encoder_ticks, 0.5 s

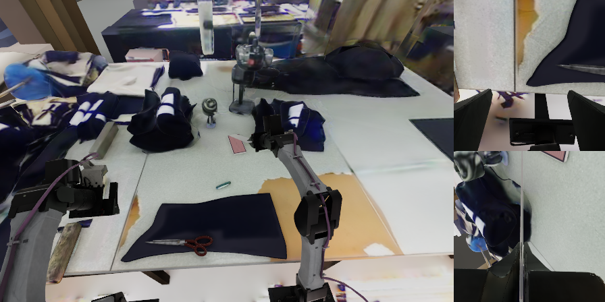R joints 8 118 116 -39 -1 90, 564 -193 251, 75 13 -64, -64 -9 -76, 2. L joints 11 77 89 -74 4 10, 269 354 251, 47 1 -88, 0 -100 -1, 84. Camera -48 -41 853, 68 -5 -73, -8 -100 -1
2136,3388,3373,1606,2032,3068,2,2169,2926,3056,1208,2097,2160,84

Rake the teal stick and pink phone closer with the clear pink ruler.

2123,3237,3250,1498,2020,3048,0,2169,2926,3056,1208,2097,2160,85
